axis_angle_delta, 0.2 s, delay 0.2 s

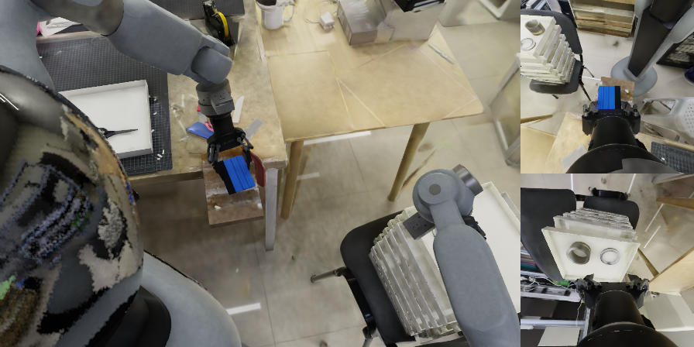R 586 -366 100, 48 -31 -82, 54 84 0, 101. L 434 158 74, -25 -35 -90, -80 60 -1, 70. Camera 9 -168 950, 45 26 -86, 51 -86 0

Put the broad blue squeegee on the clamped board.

right position: 0.0 0.0 0.0; gripper: 10.2
left position: -2.8 -3.5 -1.9; rotation: -0.33 -0.11 -0.94 11.3; gripper: 2.9
